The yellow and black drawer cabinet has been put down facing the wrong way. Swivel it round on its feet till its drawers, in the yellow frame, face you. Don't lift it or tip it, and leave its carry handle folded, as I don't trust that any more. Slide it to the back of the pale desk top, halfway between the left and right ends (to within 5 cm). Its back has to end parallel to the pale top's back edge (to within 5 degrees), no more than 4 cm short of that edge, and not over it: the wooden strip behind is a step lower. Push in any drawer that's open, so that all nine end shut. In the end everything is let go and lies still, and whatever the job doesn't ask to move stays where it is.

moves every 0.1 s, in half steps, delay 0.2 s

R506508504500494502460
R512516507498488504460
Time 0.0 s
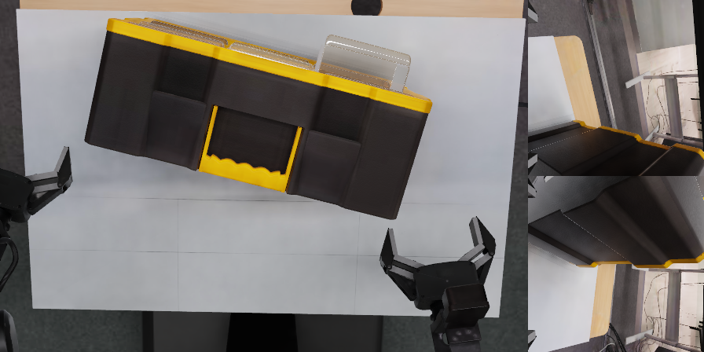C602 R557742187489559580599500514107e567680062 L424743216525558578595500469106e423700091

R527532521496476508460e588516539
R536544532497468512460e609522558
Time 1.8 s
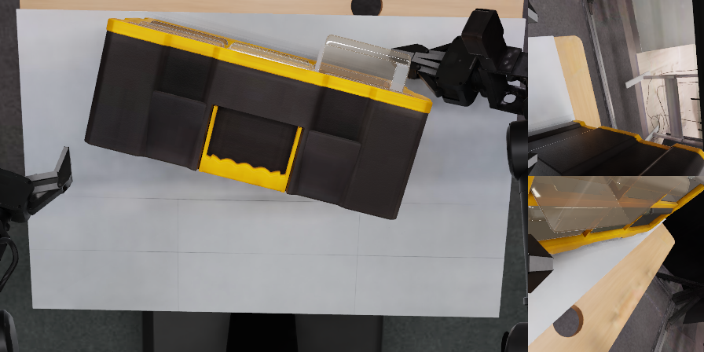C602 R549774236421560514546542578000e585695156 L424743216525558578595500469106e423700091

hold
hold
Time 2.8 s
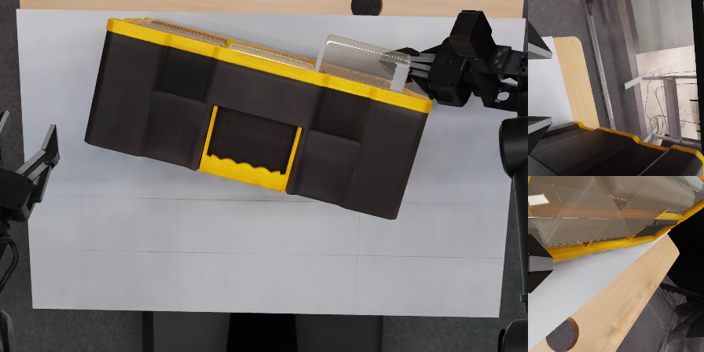C602 R546774234420560509541542581000e585695155 L424743217525557578595500470047e421699091

R505502448508504504500 L500500500500500500474
R502504430508504506500 L500500500500500500490e472488500
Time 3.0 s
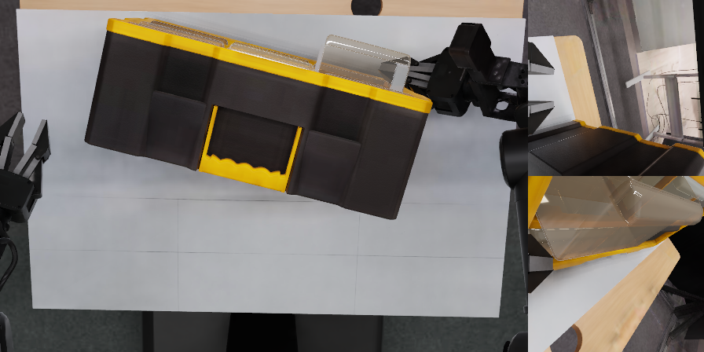C602 R546774230420559511541541582000e587696150 L424743216526558577595500469018e420699090

R497506418508504506500 Le470488500
R493508406510504505500
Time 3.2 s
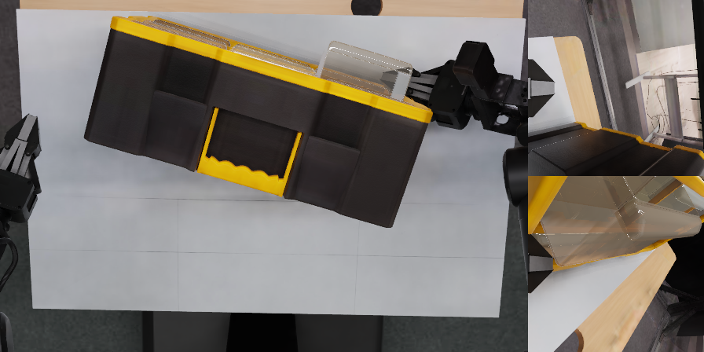C602 R547773226419557515542538583000e590698143 L424743216525558578595500469000e419698090

R489506404512504505500
R483508401510504505500
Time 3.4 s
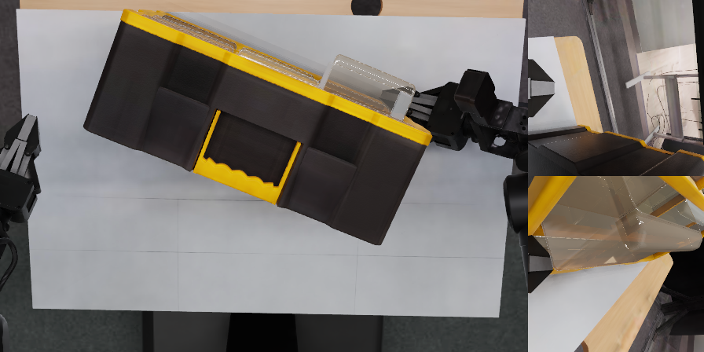C602 R546773219419555519543535584000e593699134 L424743216525558577595500469000e417697090

R479508403510504505500
R473506405512504505500
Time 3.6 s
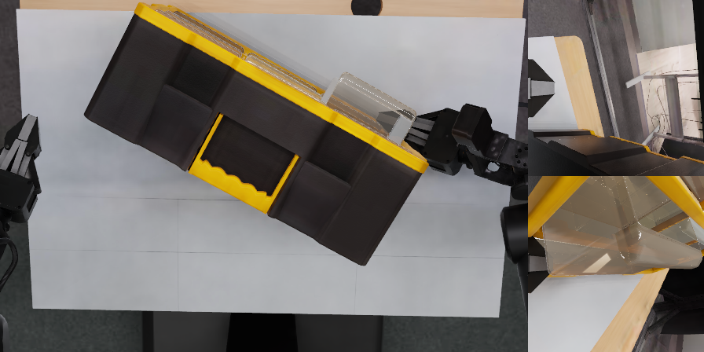C602 R545773211418552523544531585000e594699124 L424743216525558577595500469000e417697090

R469506406512504505500 Le482492501
R461502410512506505500 Le480492501
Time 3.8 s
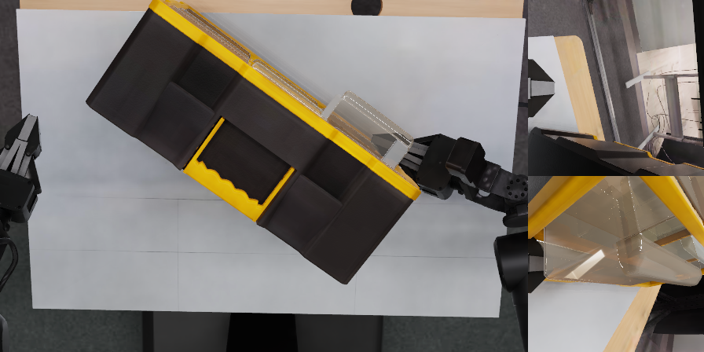C602 R543773203418549528545527585000e595699115 L424743216525558578595500469000e416697090

R455500416514506505500
R450496421516506505500
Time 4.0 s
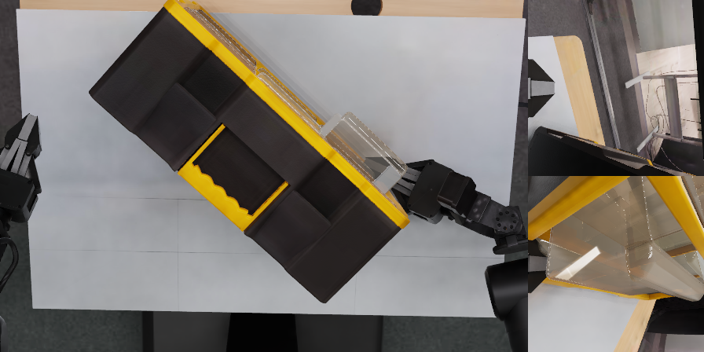C602 R540774194418547532546523586000e594698107 L424743216525558578595500469000e415697090

R446496425514506503500
R442494427514506503500 L504508502502504500500
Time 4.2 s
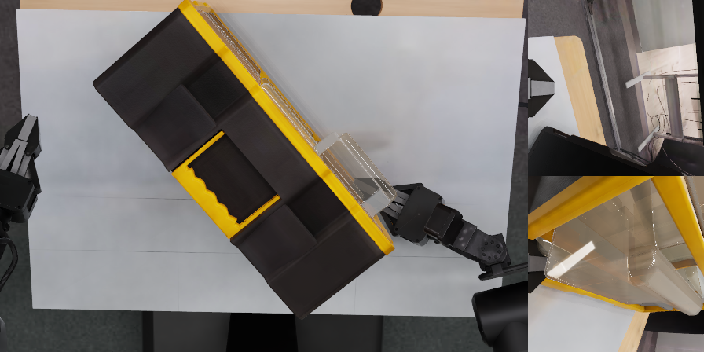C602 R536774186418545536548518586000e593697100 L424743216525558578595500469000e414696090

R438494431516506505500 L508516504502508500500
R436494437516506505500 L516534503502516498500
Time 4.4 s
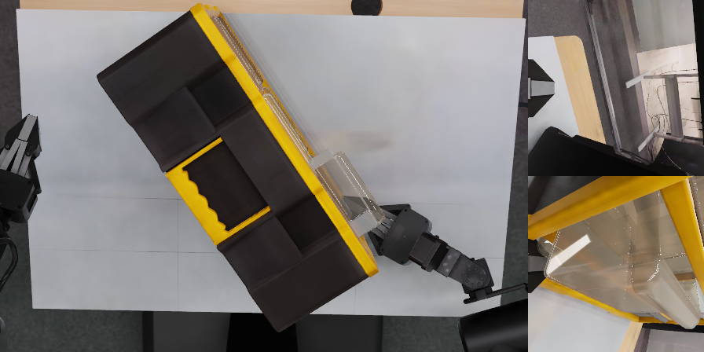C602 R531774179419543541550514585000e590696094 L424743216526557578595500468000e414696090

R437494443516506503500 L523544509506522498500
R443494455514506503500 L531568510506530498500
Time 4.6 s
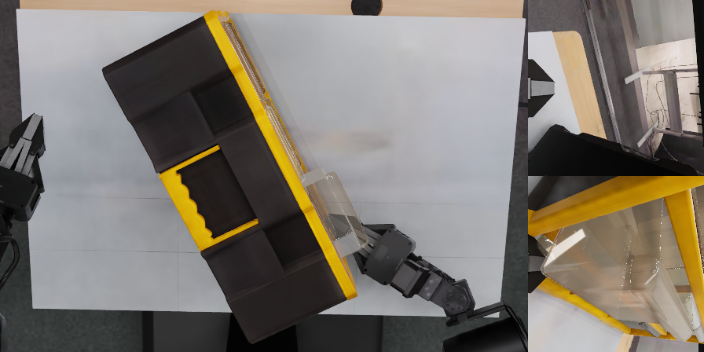C602 R525774173420539545552509585000e587695089 L425746216530556577594499465000e413696091

R450494463510506503500 L541582512508538498500
R465494478508504502500 L545586514506536498500
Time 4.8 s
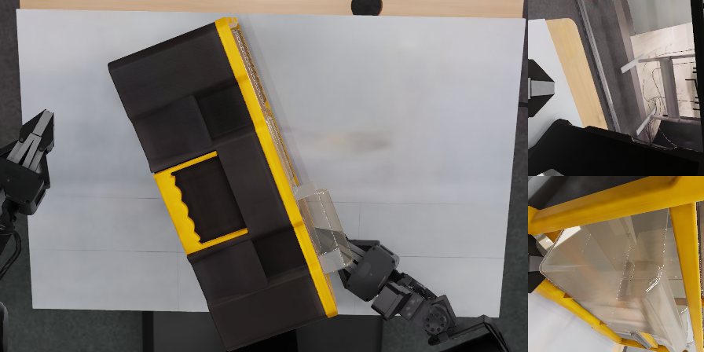C602 R520774168421537549554504584000e584695086 L429751217538554575590499456000e412697094

R473492485506502504500 L545586518504530498500
R498492502504498504500 L543570522504522498500
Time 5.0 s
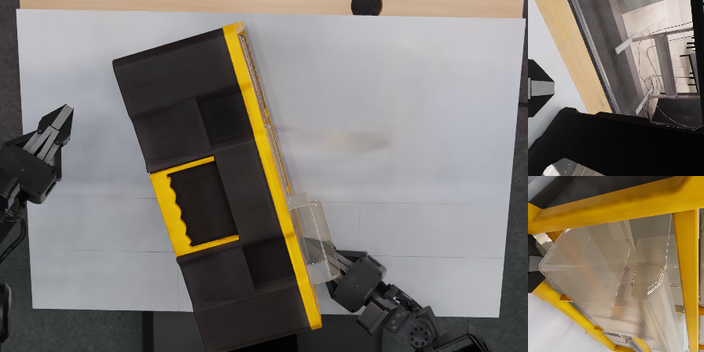C602 R516774165422535552556501583000e581695084 L433759218548551571583499444000e410698099

R517492513504496504500 L539560522504514500500
R552490537506490506500 L535544520502506500500
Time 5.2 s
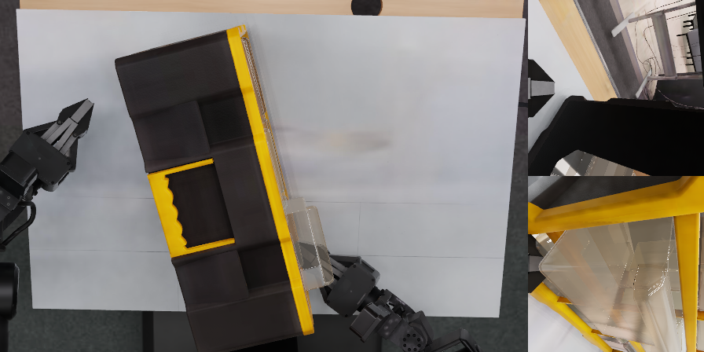C602 R514774163422534552556501583000e580696084 L438767219556550566577499436000e411701106

R577492550506484508500 L531536516
R578466564506484504500 L519520513
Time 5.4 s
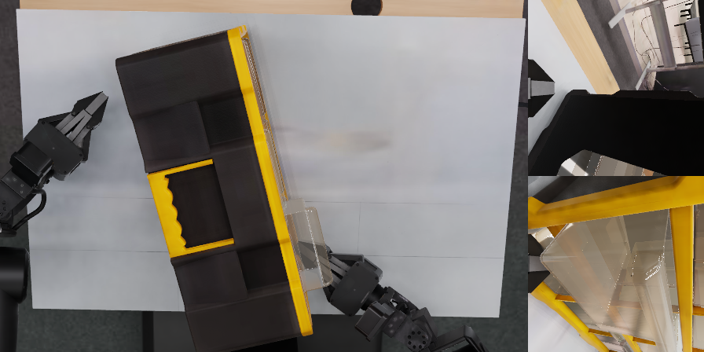C602 R516773164420531551554501584000e581696086 L442773221559549564574500433000e413703112

R562436565504486504500 L513514509
R523416549504492502500 L502506506
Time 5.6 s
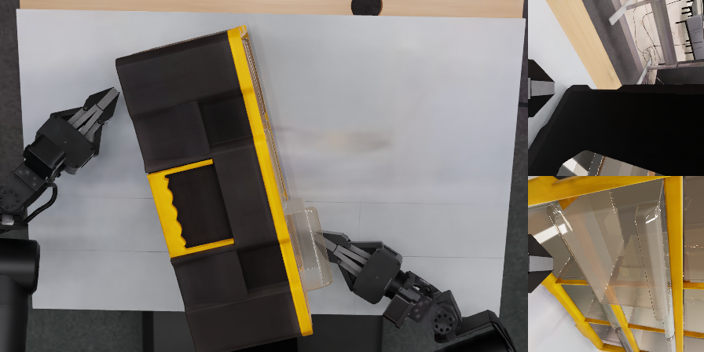C602 R524771169416528546548501588000e586697091 L445776222559549564574499432000e415704114

R498418532 L500500504
R487438511 L496498504
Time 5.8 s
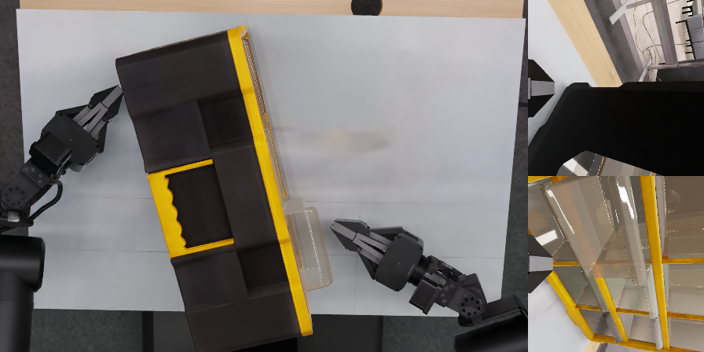C602 R529764176414526543545501589000e591695093 L446777223559549564574499432000e416705115

R494460506 L496498504
R498482502 L496498502
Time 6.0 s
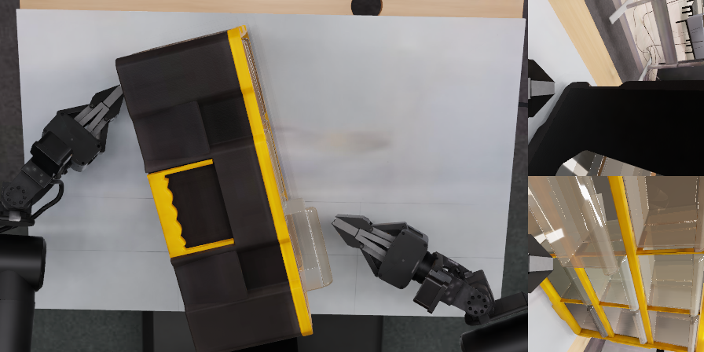C602 R528757178413526542544500590000e594693092 L446777223559549564574499432000e416705116

R502492502 L496500502
hold
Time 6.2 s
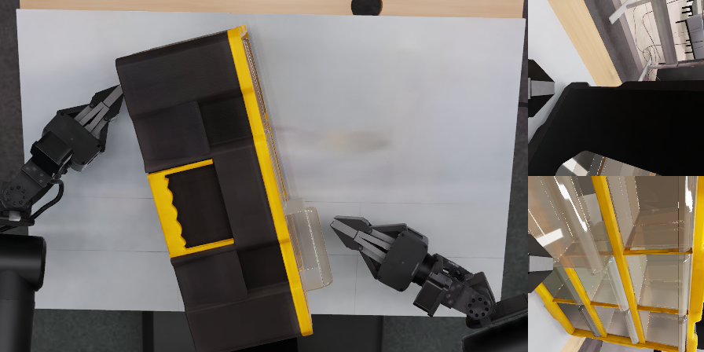C602 R527754179413526542544500590000e595691091 L446777223559549564574499432000e416705116

hold
hold
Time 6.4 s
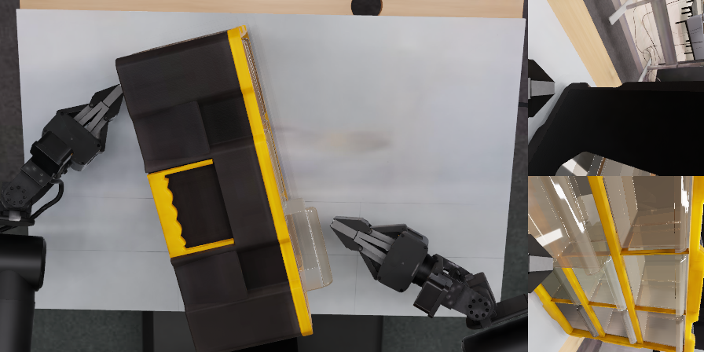C602 R527753179413526542544500590000e596691091 L446777223559549564574500432000e416705116

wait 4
R497502486
R494504470500496500500
R460504462
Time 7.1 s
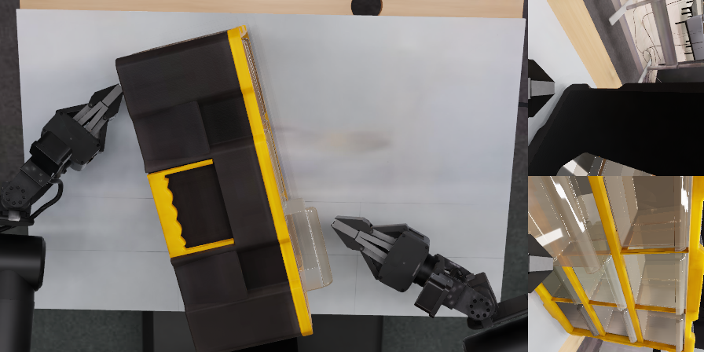C602 R527753179413526543544500590000e596691090 L446777223559549564574500433000e416705116

R430506462
R418500468 L512500491
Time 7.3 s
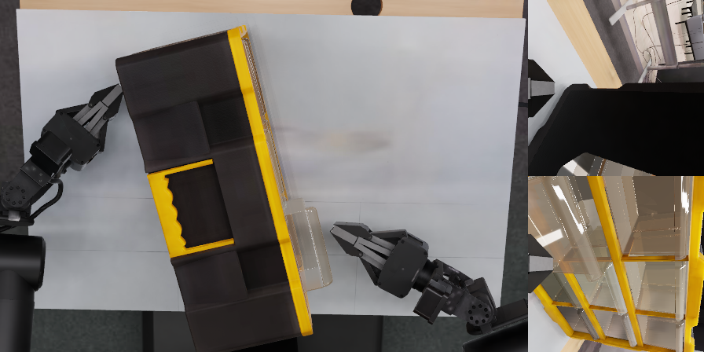C602 R526754176413527542543499590000e595691089 L446777223559549564574500433000e416705116

R429498478 L523502485
R449496487 L543504476
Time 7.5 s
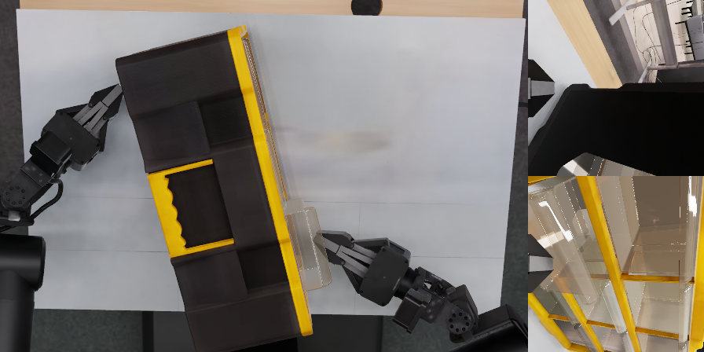C602 R519754172413527541543499590000e593691087 L446777223559549565574500433000e416705115

R465496490 L557506473498498498500
R488498497500496502500 L553504483
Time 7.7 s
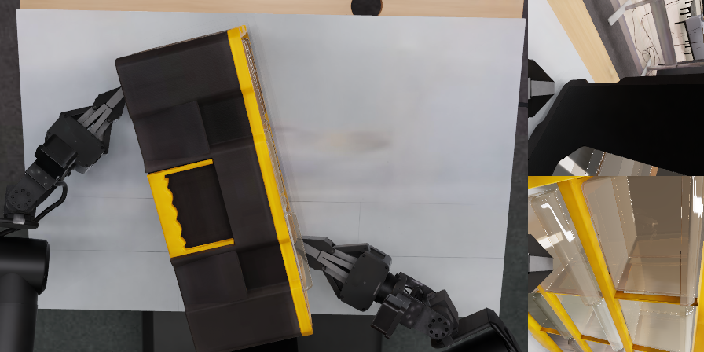C602 R513754171413527541543500590000e590692086 L449777222558549565574501433000e417705114

R500498498500492502500 L546504493
R520500497500486502500 L543500510500504500500
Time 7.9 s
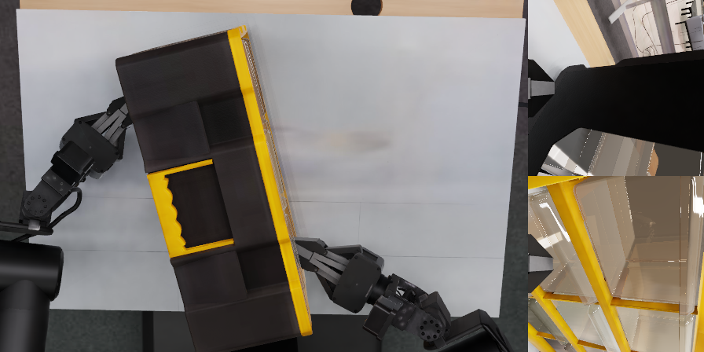C602 R511754170413527541543500590000e590692086 L454778220558549565574500433000e419705112

R536504496500484502500 L547496519500508498500
R547520489502482500500 L560494529502514498500
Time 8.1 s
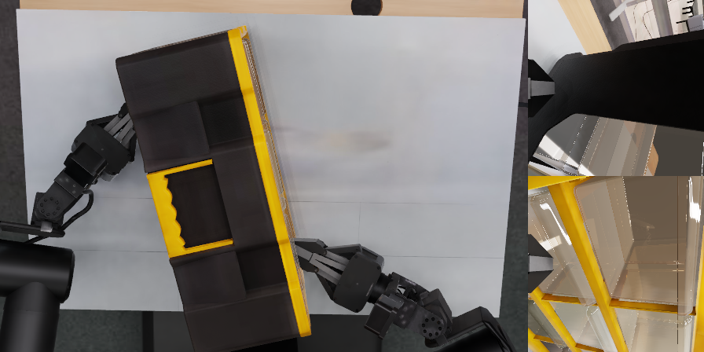C602 R511754170411526538539500592000e591692087 L458778219558549564574500433000e420706112

R549532481502478500500 L580492532502518498500e507508552
R533546472500478500500 L598490531500522498500e509506560
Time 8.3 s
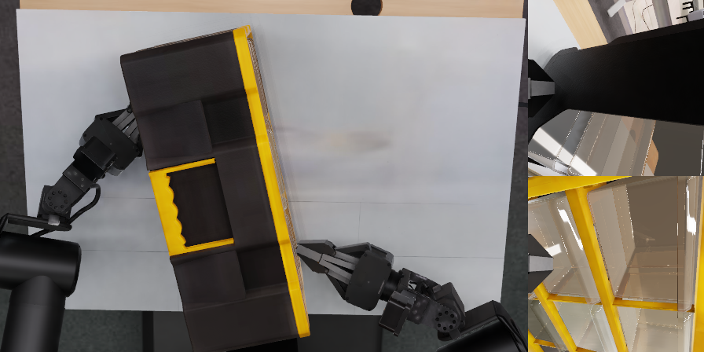C602 R515754169409525532534501594000e593692090 L461778222560550563572500431000e421707114

R514552467500480500500 L602490528500524498500
R496554464500480500500 L605490522500524498500
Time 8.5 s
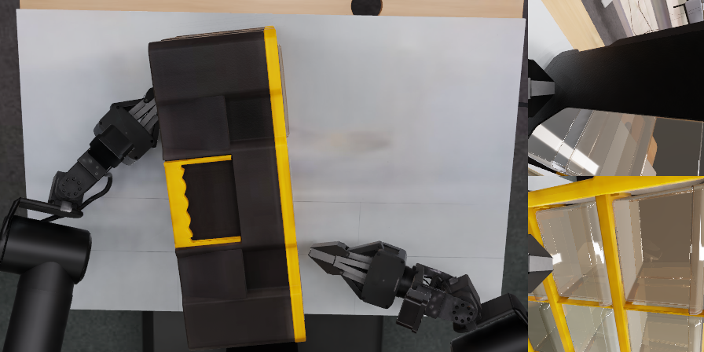C602 R520758166406525525526500597000e594693093 L469778225564549559568501426000e422707120

R490552466500482500500 L609490516500524496500
R486546469500482502500 L610490506500526496500
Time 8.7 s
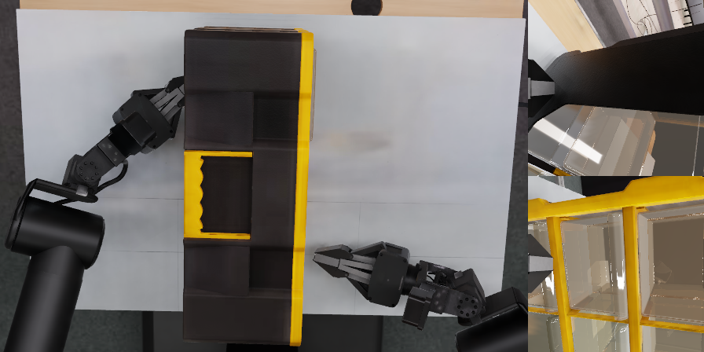C602 R521763163405525518519500598000e593695097 L477777228568550554562501421000e424708125

R486546467500482502500 L610492502500526498500
R478542471500484502500 L610490494500524498500e525498549
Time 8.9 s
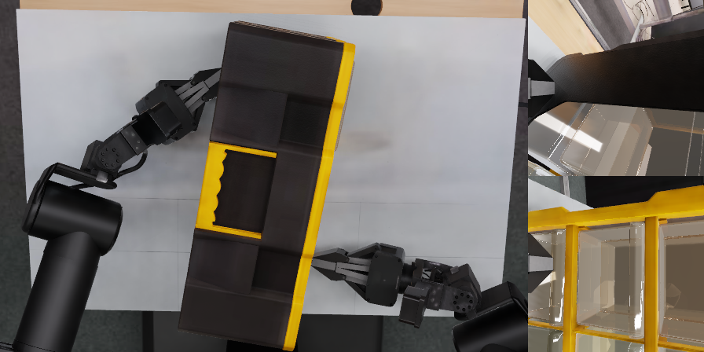C602 R520768159404524512512500599000e591698100 L487777230572549548555501417000e427709131

R473538475498486500500 L607490486498524498500e523496547
R469530484500486500500 L591494481498522498500
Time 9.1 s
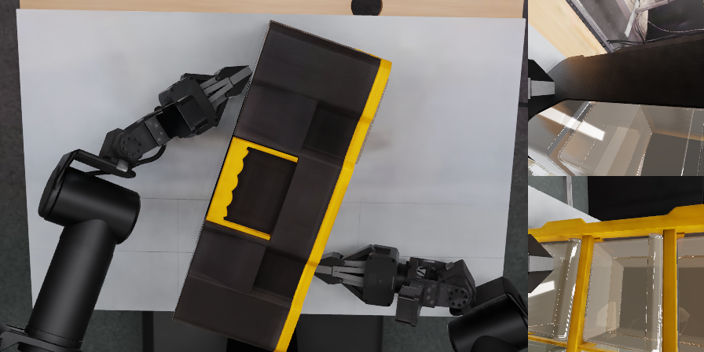C602 R519772155403524506506500600000e587701104 L497776230576549543549501413000e430709135

R467522490500488502500 L577496480498518498500
R468516498500488502500 L557498479500514498500
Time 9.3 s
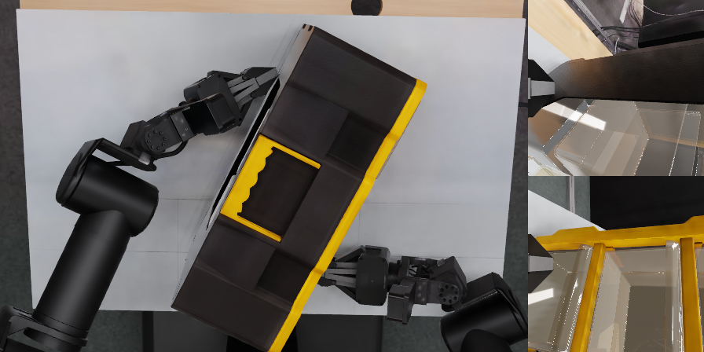C602 R516776153403524501501500600000e584703107 L506775230579549537542501409000e432708140

R468512500500488500500 L543496482500510498500
R472504506500490500500 L503498480498502498500e478498497
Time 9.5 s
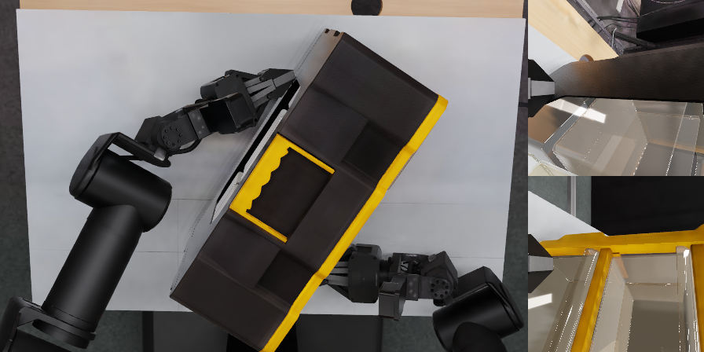C602 R513778152403523497497500600000e581705111 L511775229580549533538501407000e434708142

R476502505500492502500 L475496477498496498500e455498482
R480502505500492502500 L424498470498490500500
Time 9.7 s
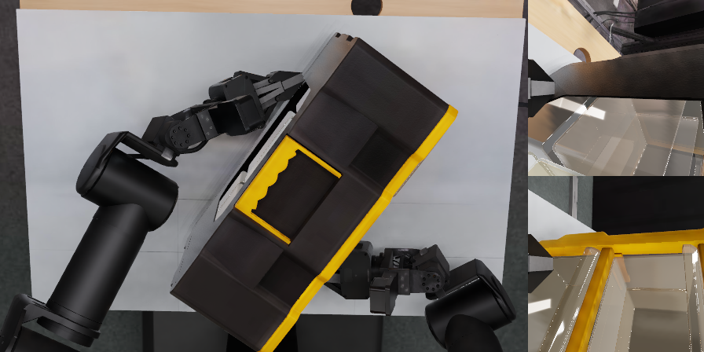C602 R511779152403523494493500600000e579706113 L513775228581549532536501407000e434708142

R480500505500492500500 L388498470496482502500
R473498512500502500500 L365500481496476502500
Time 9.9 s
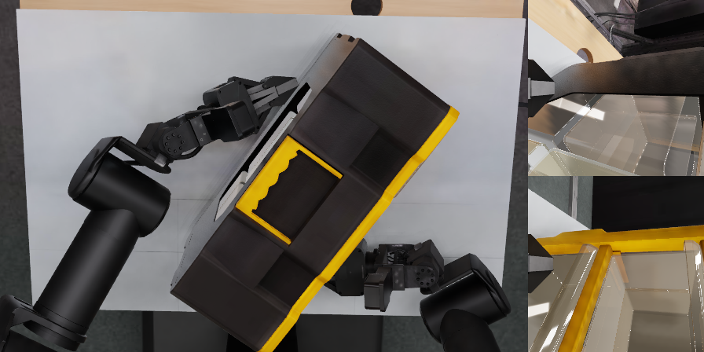C602 R509779153403523491491501600000e578706115 L509774225581549533538501407000e429707140

R463496514502512502500 L365496491498474500500
R447494523502522502500 L364498505500472500500
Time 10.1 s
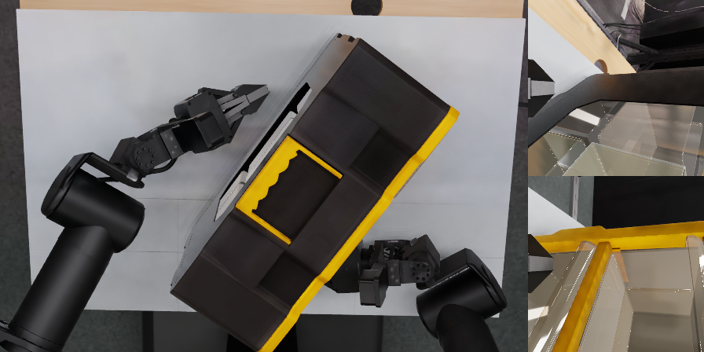C602 R507780154403523490490501599000e577707116 L497774223578550538544500410000e421707134

R438492531500528502500 L365498515500472500500
R430488540500532502500e482502473 L365498523498470498500
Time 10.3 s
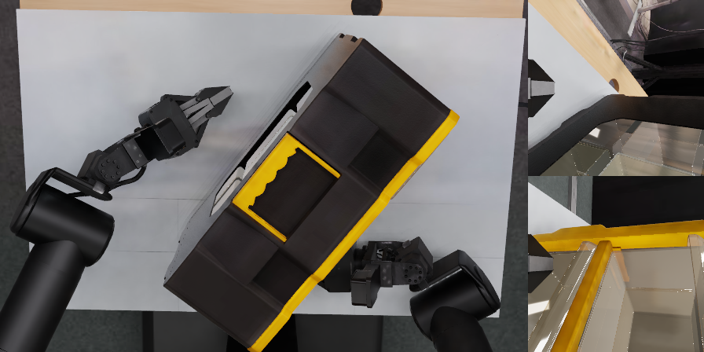C602 R503780155403524495495500600000e576707114 L483774223574550545552500415000e415705128

R428488546500536502500e479502477 L363498526500470498500
R429488548502534502500 L364500499500466498500
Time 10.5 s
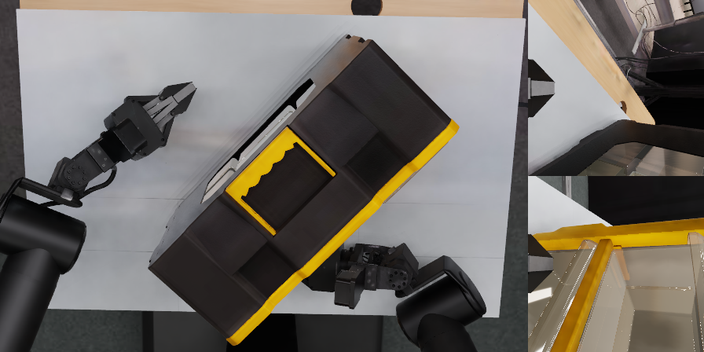C602 R497780159403524506506501600000e574707111 L470774225569550552560500420000e411703125

R431488550500534504500 L366500475502460498500
R435486558500536504500 L402504423504462496500e498484394
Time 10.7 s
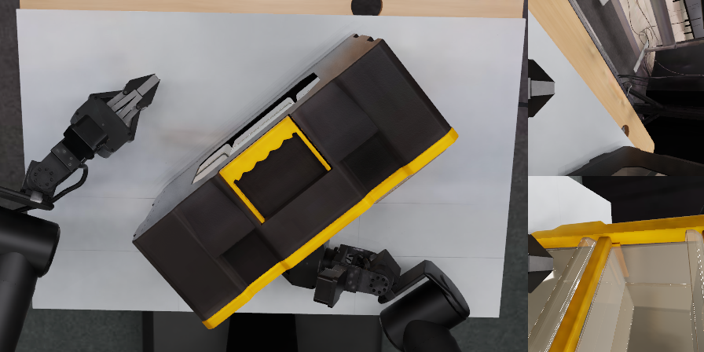C602 R491779164405524519519500598000e572707109 L456773227563549560569500427000e408702122

R439488563502538502500 L434504387506464494500e513480375
R444488569502538502500e464506510 L467510376504470494500
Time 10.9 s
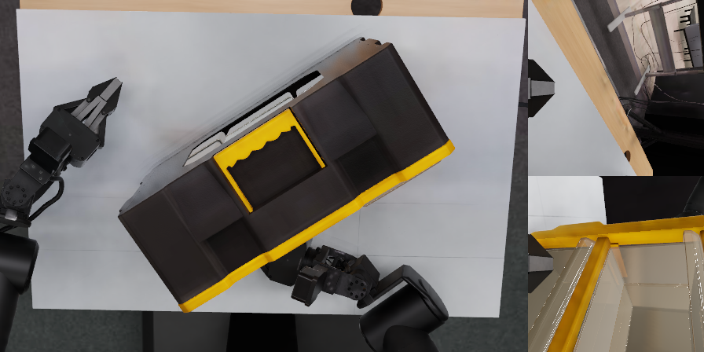C602 R484779168408524530531500595000e567708107 L444773224554548569578501438000e406700115

R448488571500538502500e469506522 L484508385502476494500
R452490571500534500500 L495502418502484496500
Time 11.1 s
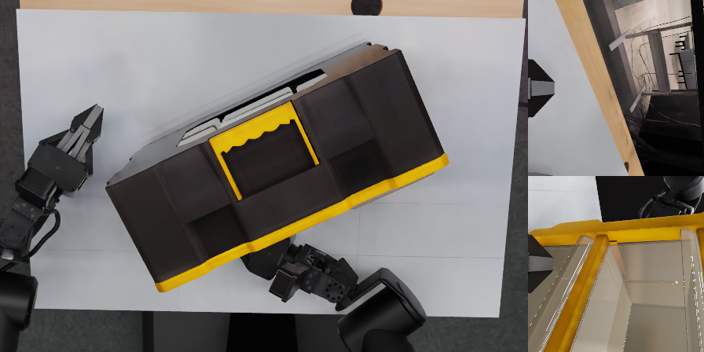C602 R479778175413523543544500590000e562708106 L438773213546545576585501448000e407698103

R454488573500534502500 L497504444500490498500
R464488568502530502500 L497498476
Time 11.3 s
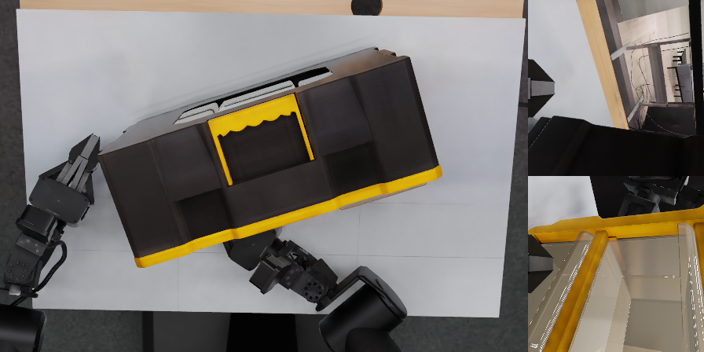C602 R475778182420524555556500583000e559708108 L437773203541543580589500454000e409696095

R473490562502526502500e474504545 L499500490
R482492545502516500500e492504542
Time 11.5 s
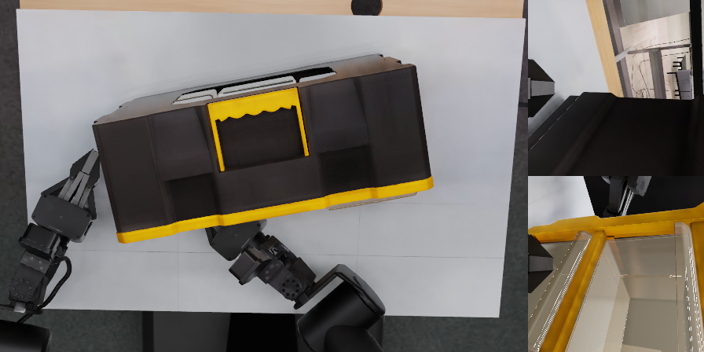C602 R470777188427523564566500576000e553709110 L437774199539543581590500457000e410694091

R486494531502508500500
R493496516
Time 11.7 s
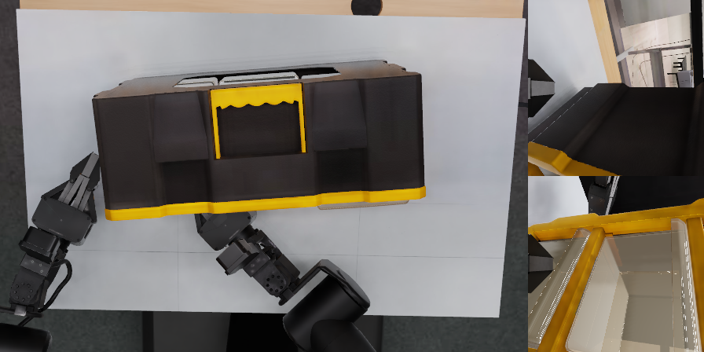C602 R469776193433523570572501569000e551709113 L437774198539543581590500457000e410694091

R497496510
R498494506
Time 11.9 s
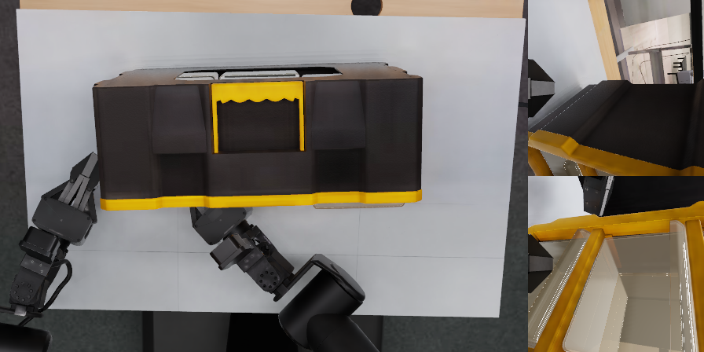C602 R468776195434523572574500568000e551709116 L437774198539543581590500457000e410694091

R498494506
R498496506
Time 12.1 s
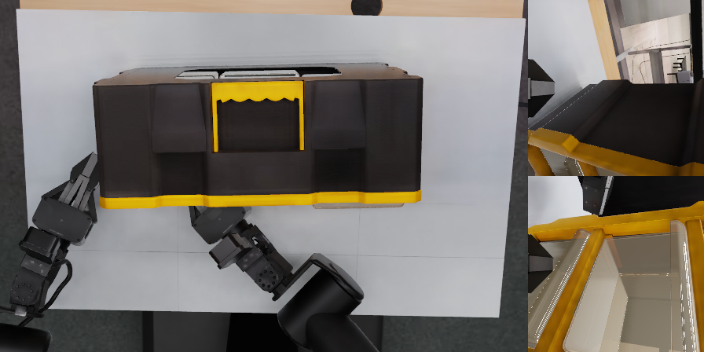C602 R467776195434523572574500567000e550709116 L437774198539543581590500457000e410694091

R498496504
R500496502
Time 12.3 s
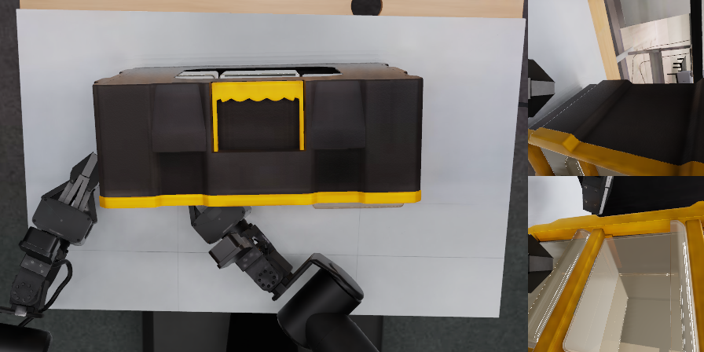C602 R467776196434523572574500567000e550709116 L437773198539543581590500457000e410694091

hold
hold
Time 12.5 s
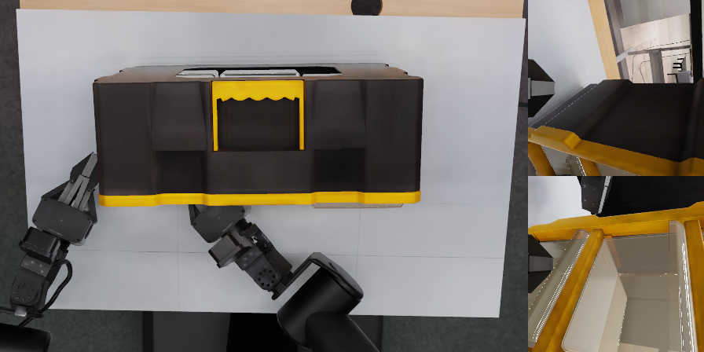C602 R467776196434523572574500567000e550709116 L437773198539543582590500457000e410694091

hold
hold
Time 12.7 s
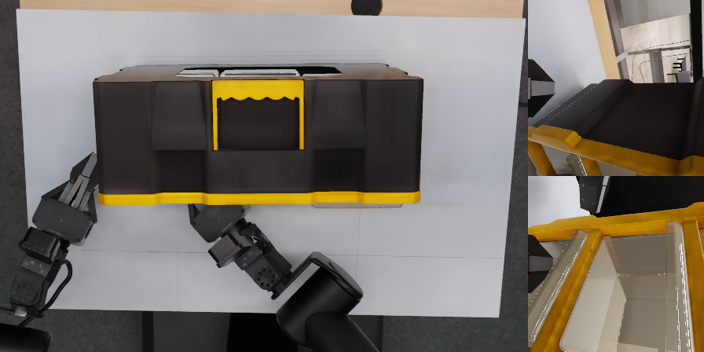C602 R467776196434523572574500567000e550709116 L437773198539543582590500457000e410694091

R505496482
R510494463
R539480438
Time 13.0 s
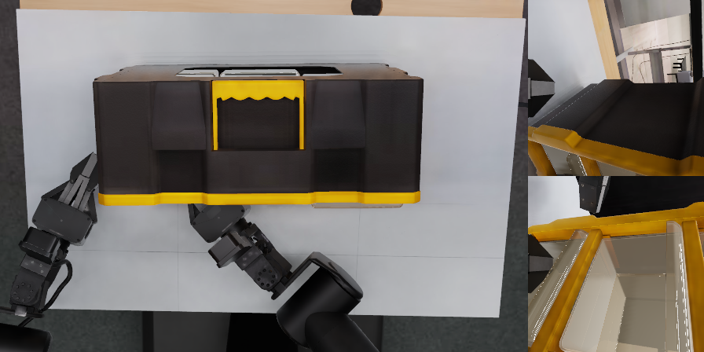C602 R467775196435522572574500567000e551709116 L437773198539543582590500457000e410694091

R562462424e604486430
R591442449500502500500e627476437
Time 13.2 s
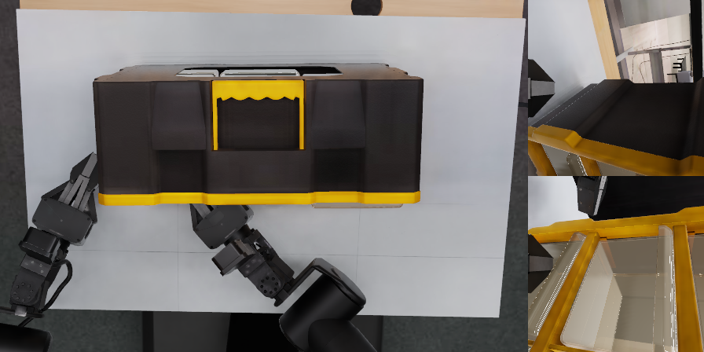C602 R470773193435522573575500567000e554709112 L437773198539543582590500457000e410694091

R599426475
R610420494502502502500
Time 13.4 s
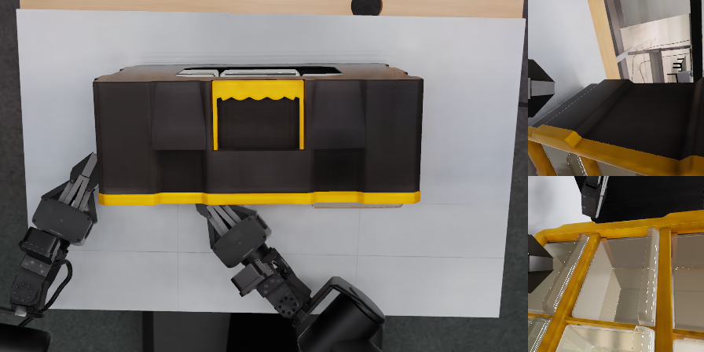C602 R478768187436522574575500566000e565707105 L437773198539543582590500457000e410694090

R614420498502504502500
R614422496
